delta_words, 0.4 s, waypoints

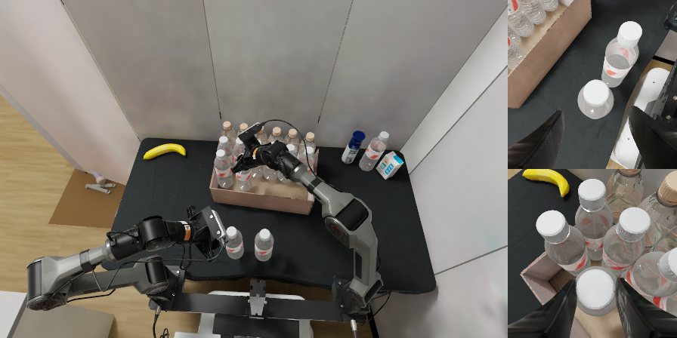R -38 828 557, -43 78 46, 76 3 65, 32. L -104 797 280, 55 78 28, 45 0 -89, 61. Camera 1057, 0 85 53, 100 0 0

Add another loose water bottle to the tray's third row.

R left 25 up 25 away 20 tipaway 6 tipleft 5 close 32 L tipaway 0 open 1
